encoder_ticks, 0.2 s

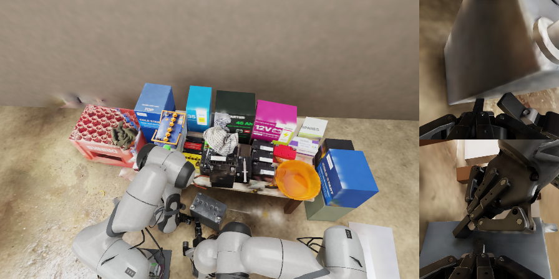R joints 83 89 2 -87 -108 99 90, 279 142 104, 96 21 -17, 19 -7 98, 0. L joints -25 70 9 -130 -134 118 143, 291 168 78, 19 -66 -73, -48 -71 51, 0. Camera -87 36 1490, 55 4 -83, 6 -100 -1
2994,3062,2076,1063,818,3175,3073,0,1759,2845,2147,568,519,3386,3670,0

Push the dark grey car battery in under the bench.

2970,3061,2063,1063,822,3181,3082,0,1771,2835,2142,582,493,3377,3670,0
